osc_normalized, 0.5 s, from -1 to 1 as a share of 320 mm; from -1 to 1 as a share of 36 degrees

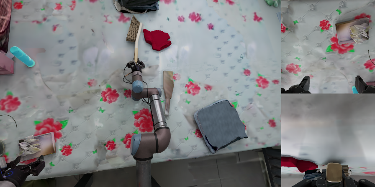R 1034 -144 76, 90 -2 -44, 2 100 0, 27. L 369 372 426, 48 1 -88, -1 100 1, 88. Camera 458 -4 1242, 25 -14 -96, -2 -99 14

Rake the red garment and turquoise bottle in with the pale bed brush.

[0.006, 0.001, -0.034, 0.001, 0.097, 0.001, 1.00, 0.000, 0.000, 0.000, 0.000, 0.000, 0.000, -1.00]
